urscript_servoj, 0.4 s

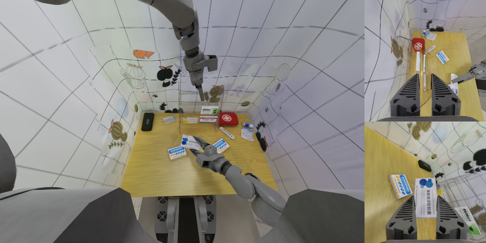R joints -99 -45 -20 -138 -43 -17 8, 330 -43 146, 71 49 -50, 66 -22 72, 75. L joints -71 9 126 -81 -83 39 -41, 536 -88 352, 4 -31 -95, -100 -2 -4, 40. Base. Head 0 53. Camera 53 25 745, 60 1 -80, 1 -100 0
servoj([-1.7338, -0.7774, -0.3476, -2.4008, -0.7562, -0.2966, 0.1328]) # right
rq_move(95) # right
servoj([-1.2328, 0.1558, 2.1973, -1.4090, -1.4562, 0.6731, -0.7096]) # left
rq_move(170) # left
set_base([0.000, 0.000, 0.0000])
set_head([0.0000, 0.9298])

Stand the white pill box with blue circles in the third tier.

servoj([-1.6471, -0.7897, -0.3366, -2.2970, -0.8371, -0.1725, -0.0693]) # right
rq_move(101) # right
servoj([-1.3558, 0.1897, 2.2570, -1.4132, -1.3935, 0.7140, -0.9478]) # left
rq_move(168) # left
set_head([0.0000, 0.9274])
